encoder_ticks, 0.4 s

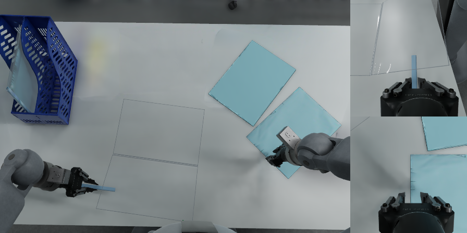R joints 52 38 -137 118 92 -23 7, 335 -282 37, 15 15 -98, 70 -72 0, 35. L joints 137 -20 -70 -117 -8 -1 66, 204 318 66, -5 -48 -88, -99 10 0, 15. Camera 94 48 1249, 30 1 -96, 3 -100 0
2644,2476,491,3386,3100,1786,2130,35,3604,1815,1250,721,1956,2037,2796,15

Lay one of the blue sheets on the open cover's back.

2635,2481,490,3381,3098,1793,2132,36,3604,1815,1250,721,1956,2037,2796,0
